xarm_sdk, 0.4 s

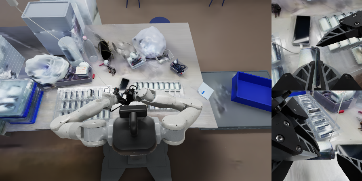R 330 89 146, 25 72 -65, 94 -35 -3, 78. L 330 107 154, 47 -26 -84, -36 -93 9, 6. Camera -164 -14 1232, 46 0 -89, -3 -100 -2
right.set_servo_cartesian([330.1, 88.8, 145.7, -177.7, -49.7, 67.7])
right.set_gripper_position(836)
left.set_servo_cartesian([330.2, 106.6, 154.1, 173.8, -32.1, -17.6])
left.set_gripper_position(62)

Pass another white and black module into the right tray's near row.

right.set_servo_cartesian([330.8, 95.2, 141.7, -177.6, -49.9, 67.8])
right.set_gripper_position(804)
left.set_servo_cartesian([330.3, 107.0, 154.1, 173.9, -32.1, -17.6])
left.set_gripper_position(0)
